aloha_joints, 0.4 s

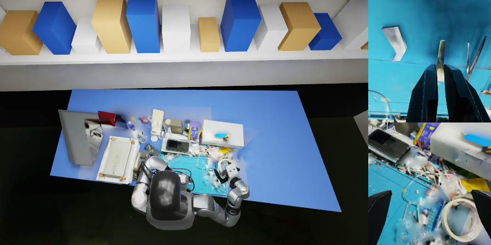R joints 9 -37 -66 -49 15 74 84, 177 -268 204, 73 37 -57, 41 -91 -5, 82. L joints -95 6 -110 -18 17 34 -67, 143 -59 24, 15 -1 -99, 9 100 0, 8. Camera 18 -40 1157, 41 -2 -91, -1 -100 2
[-1.657, 0.112, -1.917, -0.316, 0.294, 0.598, -1.162, 0.10, 0.152, -0.640, -1.154, -0.859, 0.267, 1.287, 1.463, 1.00]

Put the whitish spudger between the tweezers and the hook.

[-1.654, 0.089, -1.925, -0.306, 0.300, 0.591, -1.158, 0.00, 0.152, -0.640, -1.154, -0.859, 0.267, 1.287, 1.463, 1.00]
